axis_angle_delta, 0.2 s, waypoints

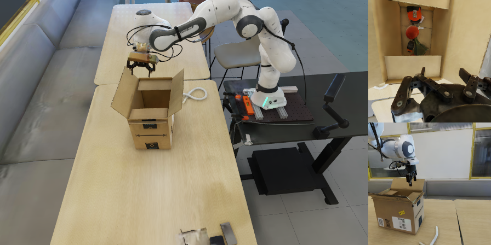R 753 38 331, 17 3 -98, 98 -4 17, 88. Camera 578 1097 1104, -4 -67 -74, -100 6 0

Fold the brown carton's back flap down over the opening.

position: 5.5 -0.8 2.1; rotation: -0.37 -0.91 0.20 5.0
